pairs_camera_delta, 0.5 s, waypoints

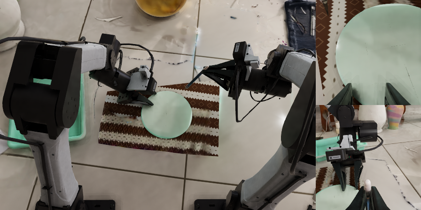R 130 -87 653, -95 -22 22, 29 -86 42, 7. L -22 -23 769, 76 39 52, -23 91 -35, 34. Camera 718, 1 -39 -92

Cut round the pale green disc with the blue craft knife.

R: position x=-34 y=-2 z=+14 rotation rx=+7.7 ry=-3.3 rz=-5.0 grip=-7 | L: position x=-11 y=+20 z=+20 rotation rx=-2.2 ry=-4.1 rz=+2.2 grip=+1
